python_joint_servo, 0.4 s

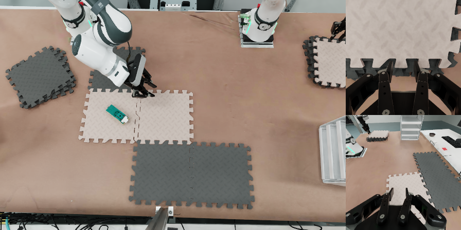R joints -2 17 44 -125 53 162 -91, 477 -59 212, 10 64 -76, 99 -16 0, 42. L joints 44 6 37 -152 -30 154 117, 73 934 75, 15 -2 -99, -15 -99 -1, 42. Camera 872 45 1041, -32 -2 -95, -2 100 -1
right.servo_j([-0.031, 0.292, 0.773, -2.178, 0.919, 2.829, -1.584])
right.gripper.move(0.042)
left.servo_j([0.764, 0.105, 0.646, -2.652, -0.526, 2.686, 2.034])
left.gripper.move(0.042)

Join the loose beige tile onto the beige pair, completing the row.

left.servo_j([0.772, 0.172, 0.626, -2.622, -0.569, 2.705, 2.060])
